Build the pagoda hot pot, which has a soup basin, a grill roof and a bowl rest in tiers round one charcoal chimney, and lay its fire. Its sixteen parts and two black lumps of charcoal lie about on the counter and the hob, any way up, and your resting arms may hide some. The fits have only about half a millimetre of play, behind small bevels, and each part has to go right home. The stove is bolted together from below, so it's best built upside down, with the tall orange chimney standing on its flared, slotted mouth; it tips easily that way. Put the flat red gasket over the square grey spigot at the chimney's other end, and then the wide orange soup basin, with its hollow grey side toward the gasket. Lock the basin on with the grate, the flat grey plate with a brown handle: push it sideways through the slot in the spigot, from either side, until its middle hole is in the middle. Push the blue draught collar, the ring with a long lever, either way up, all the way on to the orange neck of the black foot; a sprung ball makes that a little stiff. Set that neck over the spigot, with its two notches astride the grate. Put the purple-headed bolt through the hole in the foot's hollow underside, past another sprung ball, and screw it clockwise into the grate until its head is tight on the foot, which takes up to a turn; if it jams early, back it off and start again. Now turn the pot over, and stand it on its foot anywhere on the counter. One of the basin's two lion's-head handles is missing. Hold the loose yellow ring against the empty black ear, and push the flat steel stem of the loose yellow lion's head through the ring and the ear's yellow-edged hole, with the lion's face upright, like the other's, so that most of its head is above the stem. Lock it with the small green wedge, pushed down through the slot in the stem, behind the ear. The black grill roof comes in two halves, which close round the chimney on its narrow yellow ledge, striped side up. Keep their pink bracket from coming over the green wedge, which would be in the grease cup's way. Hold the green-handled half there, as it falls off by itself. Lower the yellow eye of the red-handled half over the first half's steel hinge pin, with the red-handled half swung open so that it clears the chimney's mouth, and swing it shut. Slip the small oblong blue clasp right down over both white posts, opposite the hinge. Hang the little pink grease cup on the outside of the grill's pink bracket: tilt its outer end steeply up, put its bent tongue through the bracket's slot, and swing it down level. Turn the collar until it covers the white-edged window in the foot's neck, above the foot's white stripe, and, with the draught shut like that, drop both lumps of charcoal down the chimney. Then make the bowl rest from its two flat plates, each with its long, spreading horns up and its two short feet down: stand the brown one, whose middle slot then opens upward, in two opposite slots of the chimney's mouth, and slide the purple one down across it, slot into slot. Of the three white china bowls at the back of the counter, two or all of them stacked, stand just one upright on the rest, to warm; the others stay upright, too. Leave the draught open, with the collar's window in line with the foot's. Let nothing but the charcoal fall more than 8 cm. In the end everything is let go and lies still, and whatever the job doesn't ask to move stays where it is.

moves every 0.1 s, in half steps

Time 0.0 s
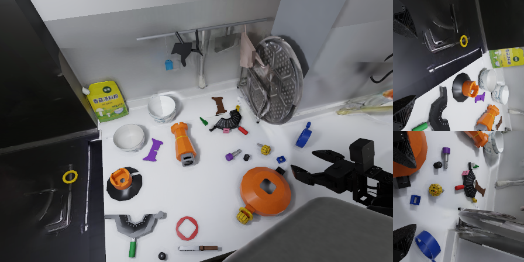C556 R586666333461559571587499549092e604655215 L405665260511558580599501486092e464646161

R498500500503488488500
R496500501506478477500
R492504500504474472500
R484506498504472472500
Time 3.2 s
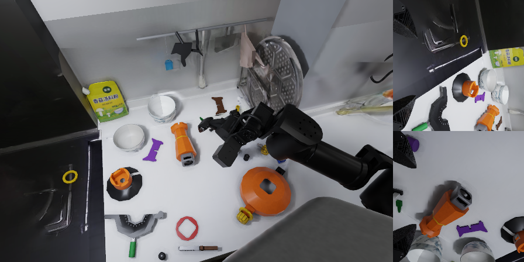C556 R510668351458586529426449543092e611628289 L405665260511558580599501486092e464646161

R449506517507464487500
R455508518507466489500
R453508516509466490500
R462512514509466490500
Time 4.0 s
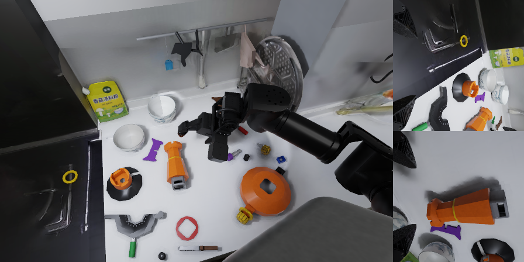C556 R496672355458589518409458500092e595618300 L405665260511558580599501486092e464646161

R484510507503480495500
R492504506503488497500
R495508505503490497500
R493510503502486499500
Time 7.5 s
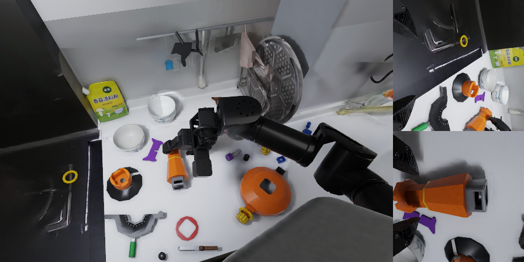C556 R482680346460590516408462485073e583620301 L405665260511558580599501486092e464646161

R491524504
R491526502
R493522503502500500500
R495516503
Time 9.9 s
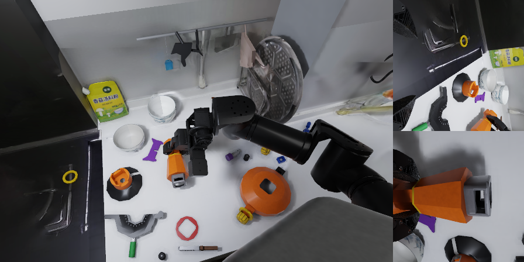C556 R480680346461591516408463486046e581618302 L405665260511558580599501486092e464646161

R495454505
R495480503
R498496501
R498496501
R498496501
R498496501
R498496501
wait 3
R496500493495504503490e499506498
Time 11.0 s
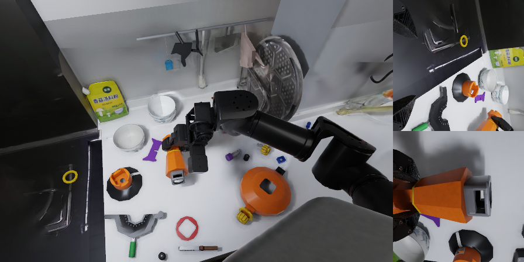C556 R480675347460590516409462486046e581617302 L405665260511558580599501486092e464646161

R487500476481512512490e500522490
R480504452460522519490e504544476
R480508438440534527490e506564464
R485506433427542532490e511578451
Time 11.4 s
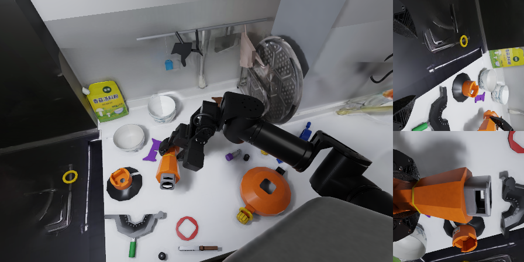C556 R476675338447585496416449519046e582626297 L405665260511558580599501486092e464646161

R501506434414546533490e517584438
R517506436406546533490e519586428
R535508447404544531490e523582419
R550510454407540529490e526572418
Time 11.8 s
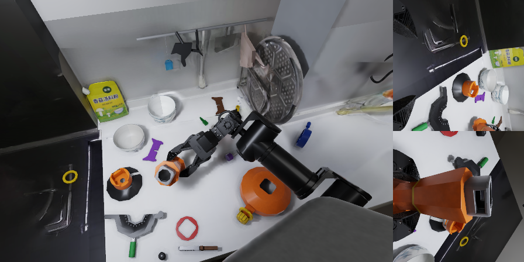C556 R480675326424557468443465575046e586642283 L405665260511558580599501486092e464646161

R556508462415536527490e526562418
R558508471429528522490e524548425
R549504477446520518490e518534443
R532502487469512511490e511520463
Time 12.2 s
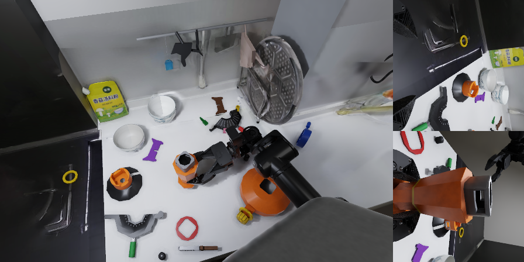C556 R491677321411529464462498593046e591650270 L405665260511558580599501486092e464646161

R512500491488504505490e504508482
R499496494
R497496495
R497498495
R497498495
R499498496
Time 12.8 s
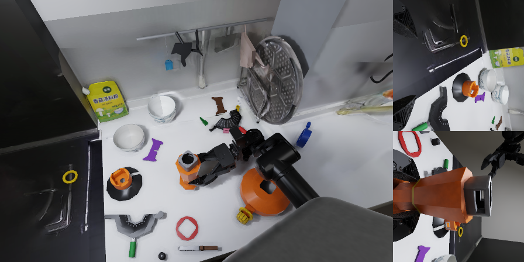C556 R492676321410526464463501593046e591651269 L405665260511558580599501486092e464646161

hold
hold
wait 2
R500514500
R500522500
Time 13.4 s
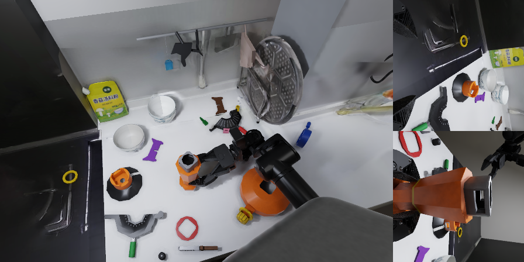C556 R492678320410526464463500593046e591651269 L405665260511558580599501486092e464646161

R500526500
R500516500e513492513
R500514502e517490514
R503516503
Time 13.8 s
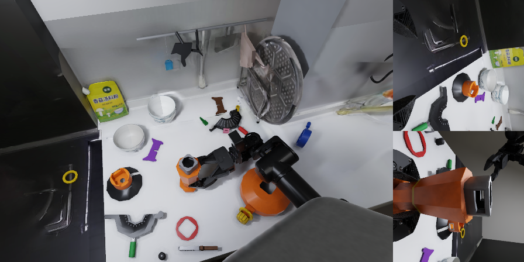C556 R492681320410526464463500593046e592650270 L405665260511558580599501486092e464646161

R500514502
R499510504
R499510504
R499510504e509492512
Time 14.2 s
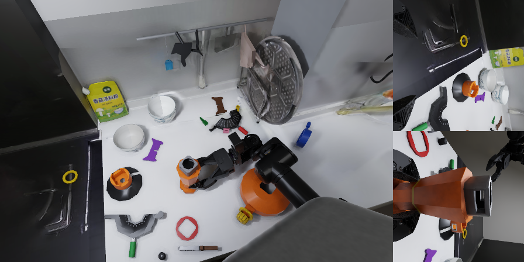C556 R491683320410525464463500593046e592650270 L405665260511558580599501486092e464646161

R499506504e510492511
R503504503
R501504502
R501504502
R501504502
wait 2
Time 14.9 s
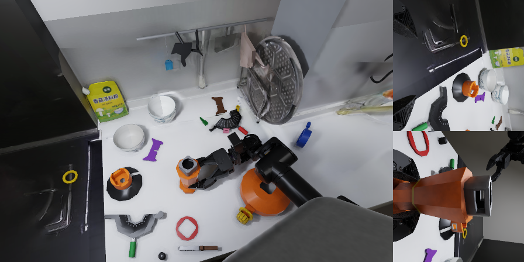C556 R491683320410526464463500593046e593649272 L405665260511558580599501486092e464646161

R502502500500500500528
R502502500500500500528
R500502500500500500524
R500500500500500500511
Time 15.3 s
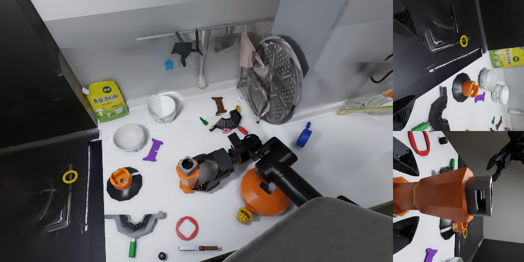C556 R492684320410526464463500593071e593649272 L405665260511558580599501486092e464646161

hold
hold
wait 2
R517496506
R534490514
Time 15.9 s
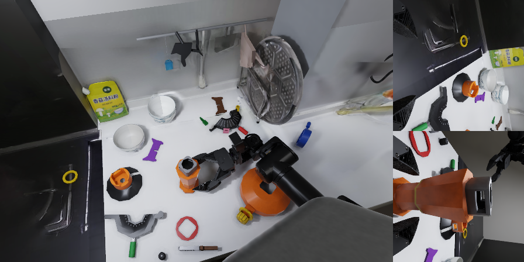C556 R494683321410526464463500593072e594649272 L405665260511558580599501486092e464646161

R526492512
R522492509
R523492507
R526494510
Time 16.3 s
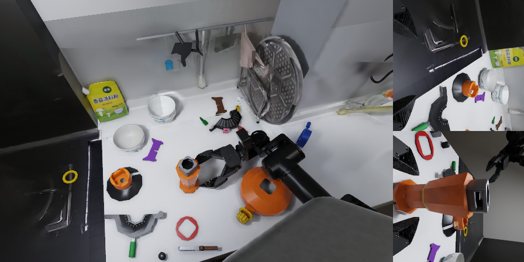C556 R499682323410526464463500593072e596648272 L405665260511558580599501486092e464646161

R520494509
R517494508
R513494505e515492508
R513496505e515492506
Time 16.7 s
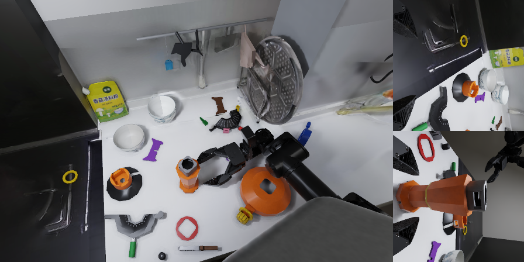C556 R502681324410526464463500593072e598647273 L405665260511558580599501486092e464646161

R511498505
R510496502
R512496503
R508498502
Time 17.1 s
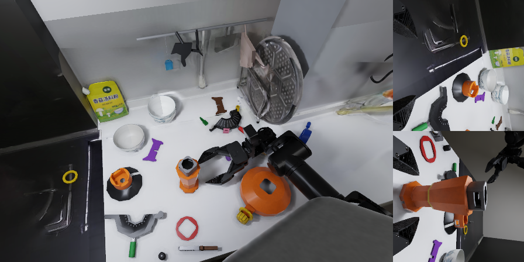C556 R504680325410526464463500593072e600647274 L405665260511558580599501486092e464646161

hold
hold
hold
L519490515505508497500e494500501
L566464544516530492500e480502506
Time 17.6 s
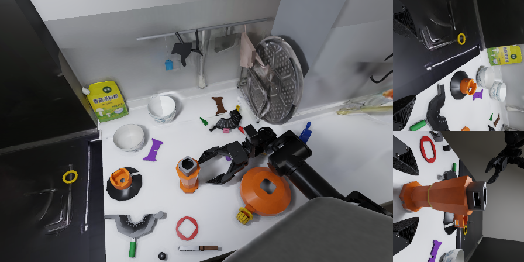C556 R504680325410526464463500593072e600647274 L408663263517555582598499480092e462646161

L622432566526556486500e462502512
L652408562533572483500e449502517
L651400540536572486500e448500519
L624412515530560486500e457498517
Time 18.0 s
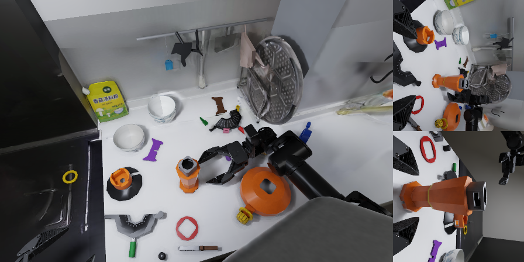C556 R504680325410526464463500593072e600647274 L438644272561532573577499436092e454646164

L578444500518540492500e471498512
L529478501507516497500e486500505
L506496501
hold
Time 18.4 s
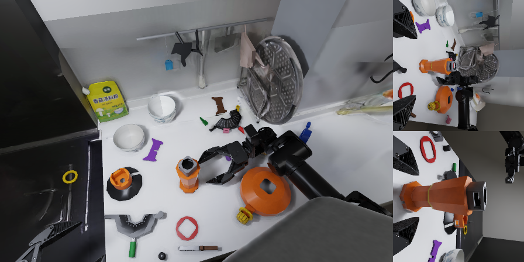C556 R504680325410526464463500593072e600647274 L445639272570527567569501428092e451646165

hold
hold
R514466485509496488521
R530432470520492478521
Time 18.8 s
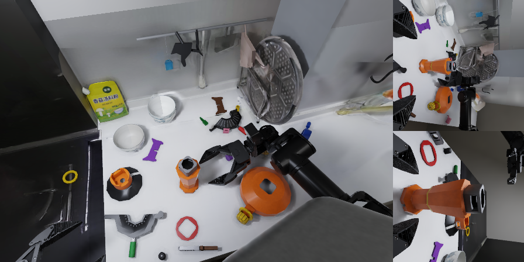C556 R506676323413532464461500592081e604645273 L445639272570527567569501428092e451646165

R521406462526490477516
R510406457524490477507
R497406452524488477500
R489408452524488475500
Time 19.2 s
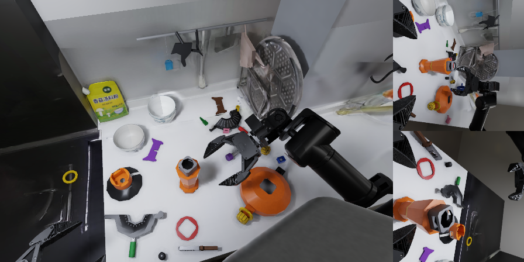C556 R508658315423553465455493589093e615638276 L445639273570527567569501428092e451646165

R480426446522486474500
R478440445522486474500
R474468445523486473500
R472484444523484473500
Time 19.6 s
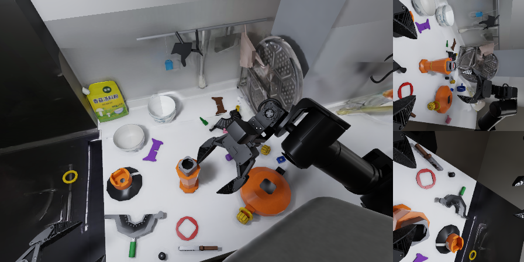C556 R505649305439572468446491584093e612630287 L445639273570526567569501428092e451646165

R469512441519484474500
R470532446519484474500
R475552451516484475500
R479558458514486477500
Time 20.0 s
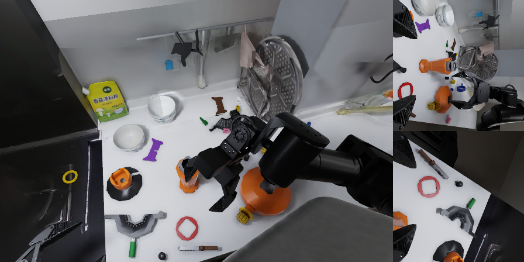C556 R499656295456586472436492577093e603624295 L445639273570526567569501428092e451646165

R485556466511490480500e463476526
R486558472510488484500e466480521
R488564481510490484500
R488562481510490484500
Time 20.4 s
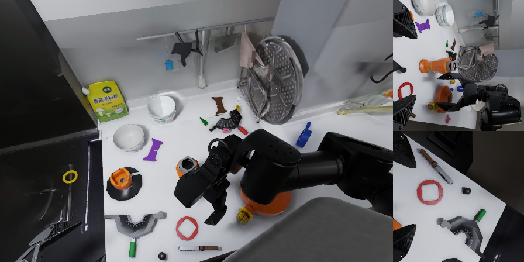C556 R497668290469592476430495571093e595621299 L445639273570526567569501428092e451646165

R493540486507494489500
R494532492504496491500
R493534496504496491500
R494532492506494493500
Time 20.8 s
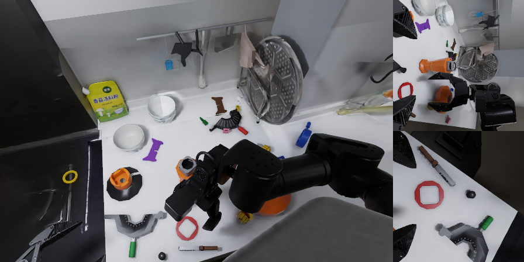C556 R496676288476595478427498568093e590621299 L445639273570526567569501428092e451646165

R495526495506494493500
R497520495503496495500
R497514497503498497500
R497512497503498497500
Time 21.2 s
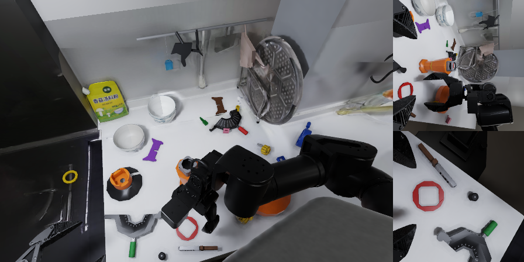C556 R495679287480596479425499567093e588621300 L445639273570526567569501428092e451646165

R497512497
R496512499503498497500
R496512499
R497510497502498499500
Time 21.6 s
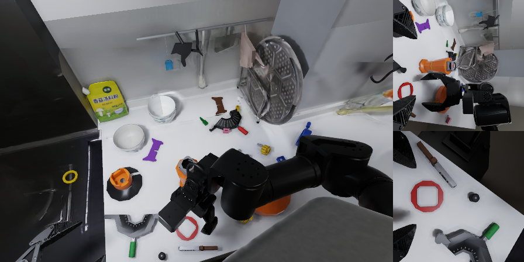C556 R495682286482596480425500566093e586621300 L445639273570526567569501428092e451646165

R498506500
hold
hold
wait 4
R497522497
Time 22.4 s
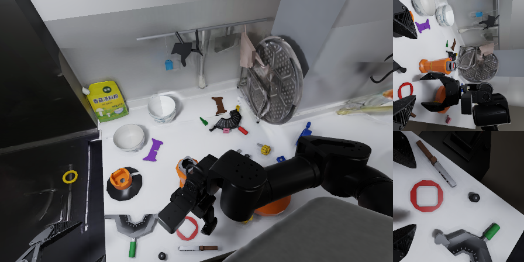C556 R494683286482597481424499565093e585621300 L445639273570526567569501428092e451646165

R495538495498498500500
R500534490
R500528492
R496526491
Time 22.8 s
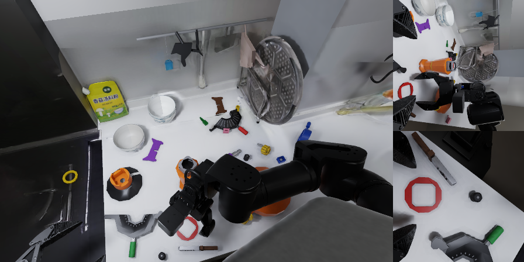C556 R493689286483596480424500565093e585624298 L445639273570526567569501428092e451646165

R498526491
R497520493
R499516494
R501510496
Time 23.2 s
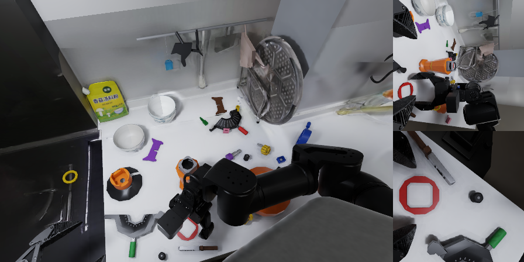C556 R493692285483596480424500565093e584626297 L445639273570526567569501428092e451646165

R501510496
R499512496
R499514494
R499514496
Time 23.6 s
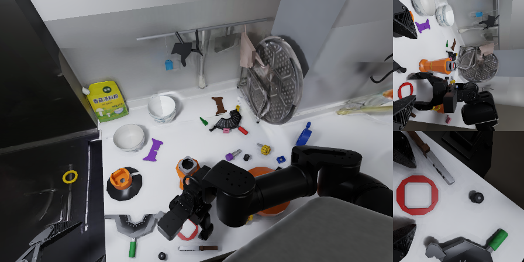C556 R493694284483596480424500565093e584626297 L445639273570526567569501428092e451646165

R499510496
R501504496500500500460
R500502498500500500460
R500502498500500500460
